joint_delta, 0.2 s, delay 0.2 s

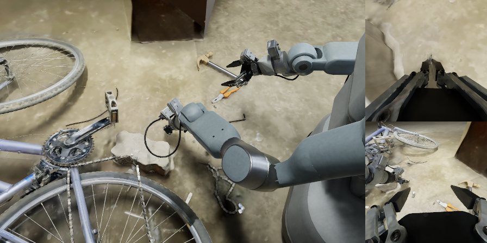R joints -91 67 22 116 21 -25 9, 429 -208 247, 83 12 -55, 14 -99 0, 101. L joints 26 -84 36 -42 -57 26 -19, 599 -6 26, 51 -16 -85, -34 -94 -2, 10. Camera 247 559 1052, 24 -51 -83, -90 -43 0

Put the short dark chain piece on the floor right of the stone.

L491495529522480480506516
